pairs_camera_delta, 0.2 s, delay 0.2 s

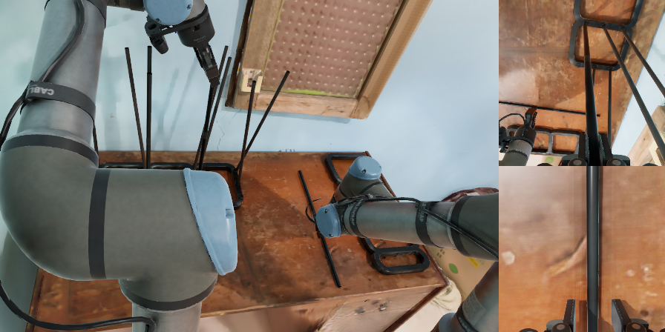R 240 215 1146, -21 69 69, -97 -3 -26, 35. L -84 -204 849, 21 59 78, -33 -71 62, 12. Camera 920, 20 -69 -69

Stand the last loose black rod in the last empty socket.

R: position x=-1 y=+4 z=+4 rotation rx=-0.1 ry=+0.0 rz=+0.0 grip=-1 | L: position x=+0 y=+2 z=+2 rotation rx=+0.1 ry=+0.0 rz=+0.0 grip=-12
